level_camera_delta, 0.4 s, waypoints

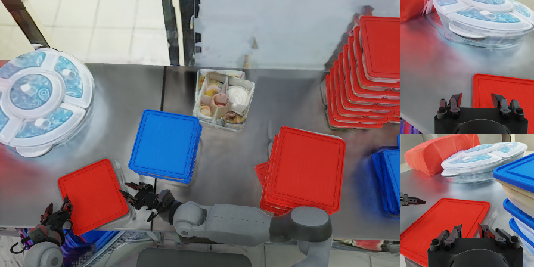R -270 1202 326, -79 43 43, 55 21 81, 32. L -492 1207 280, -24 63 74, 89 -17 43, 59. Camera 1261, 0 91 41, 100 0 0

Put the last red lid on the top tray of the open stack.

R494513500500499500499 L500500500500500500499
